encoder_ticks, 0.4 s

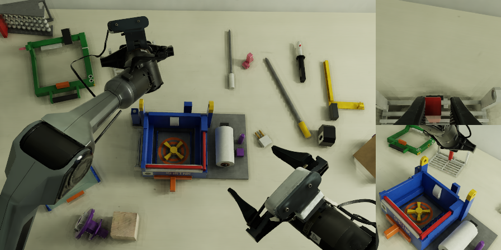R joints 45 40 -24 -12 14 2, 197 -134 239, 70 58 -42, 69 -71 15, 99. L joints -33 137 -104 56 38 -82, 556 103 75, 73 19 -66, 24 -97 -1, 21. Camera 3 2 849, 42 -3 -91, 0 -100 4
2556,2501,1781,1917,2207,2074,99,1675,3607,869,2680,2478,1118,21

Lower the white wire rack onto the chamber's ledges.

2556,2501,1781,1917,2207,2074,99,1681,3608,866,2675,2479,1120,19
